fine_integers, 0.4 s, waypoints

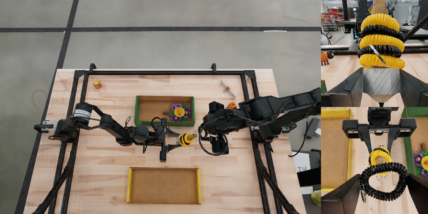R -51 -147 252, 1 59 -81, 100 -3 -1, 52. L -46 -69 120, -3 -100 -4, -100 3 0, 36. Camera -301 6 1047, 41 1 -91, 0 -100 -1
-5082,-14742,25199,-18850,-18295,-6048,5161,-4646,-6905,12002,12130,-12534,11720,3581

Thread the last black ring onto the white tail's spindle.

-5075,-14099,24099,-19081,-18494,-5837,1130,-4627,-6906,12016,12120,-12517,11744,0
